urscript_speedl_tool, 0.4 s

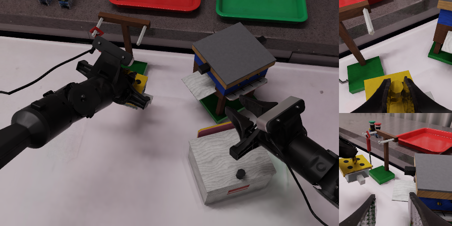R 128 536 335, -61 21 77, 78 -1 62, 33. L -86 575 436, 34 59 73, 85 13 -50, 13. Camera 752, 0 86 51, 100 0 0

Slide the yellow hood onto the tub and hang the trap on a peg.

speedl(in_tool([0.001, 0.000, 0.002, 0.00, -0.01, 0.00]), a=5) # right
rq_move(168) # right
speedl(in_tool([0.082, -0.008, 0.042, -0.25, 0.21, -0.21]), a=5) # left
rq_move(255) # left
